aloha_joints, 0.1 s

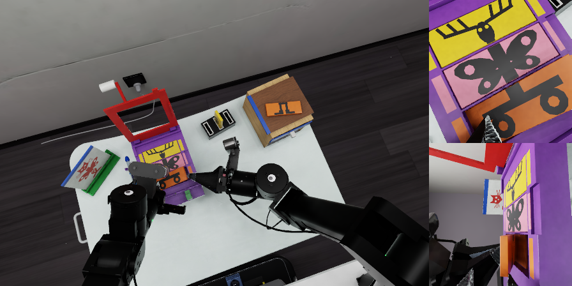R joints 30 119 45 66 -32 80, 382 8 152, 48 87 -14, 0 -16 -99, 26. L joints -25 98 60 -12 1 4, 396 108 124, 50 -28 -82, -49 -87 0, 0. Camera 303 -3 807, 21 -9 -97, -34 -94 1
[-0.442, 1.713, 1.050, -0.201, 0.020, 0.063, 0.00, 0.515, 2.072, 0.782, 1.154, -0.566, 1.388, 0.29]

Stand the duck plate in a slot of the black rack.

[-0.442, 1.713, 1.049, -0.199, 0.019, 0.063, 0.00, 0.527, 2.052, 0.803, 1.067, -0.539, 1.343, 0.30]
